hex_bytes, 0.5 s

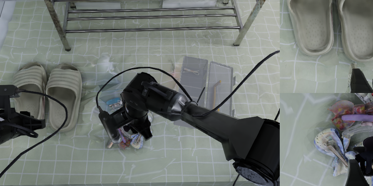R -17 683 246, -8 100 5, -49 -8 87, 30. L -288 593 226, -1 86 51, 100 -1 2, 20. Camera 761, 0 89 45, 100 0 0

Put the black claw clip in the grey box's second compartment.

5357CE6447B57FEAD1BEA800800800800800800CE9
